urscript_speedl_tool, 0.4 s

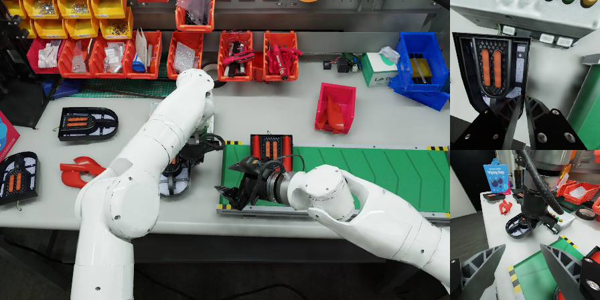R -27 830 473, -73 52 44, 52 1 85, 60. L -130 916 562, -14 99 -1, 98 14 17, 4. Camera 965, -3 83 56, 100 4 0

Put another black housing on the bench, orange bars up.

speedl(in_tool([0.000, 0.000, 0.000, 0.00, 0.00, 0.00]), a=5) # right
rq_move(67) # right
speedl(in_tool([0.001, -0.001, -0.001, 0.00, 0.00, 0.00]), a=5) # left
rq_move(185) # left
